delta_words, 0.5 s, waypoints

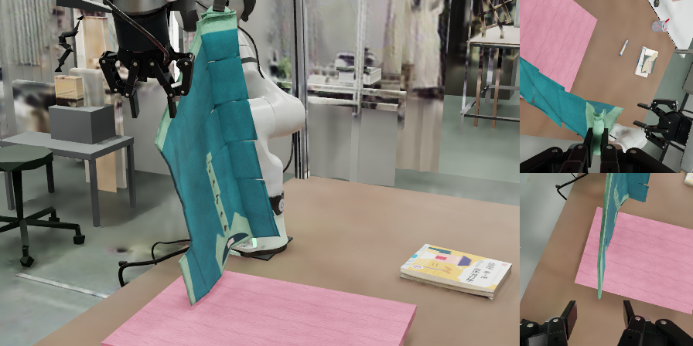R -162 243 1099, 5 95 29, 99 -2 -11, 56. L -74 109 1355, -11 76 -65, 7 -64 -76, 12. Camera 776, 0 30 95, 100 0 0

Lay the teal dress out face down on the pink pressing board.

R right 9 down 2 away 16 tipnear 3 ccw 1 tipleft 2 L right 0 close 12
